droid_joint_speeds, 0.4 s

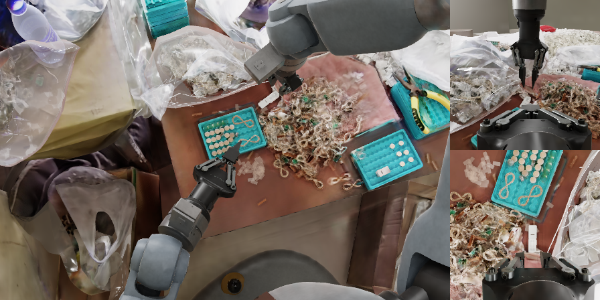R joints -122 -49 50 96 45 -15 -35, 433 -321 59, 0 0 -100, 100 8 0, 24. L joints 55 -66 17 -109 -14 22 16, 367 -173 106, 40 -85 -34, -91 -42 0, 0. Camera 168 -2 1117, 20 -13 -97, -56 -83 0

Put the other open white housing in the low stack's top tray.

[-0.01, 0.00, 0.00, 0.00, 0.00, 0.00, 0.00, 0.76, 0.00, 0.00, 0.00, 0.00, 0.00, 0.00, 0.00, 1.00]
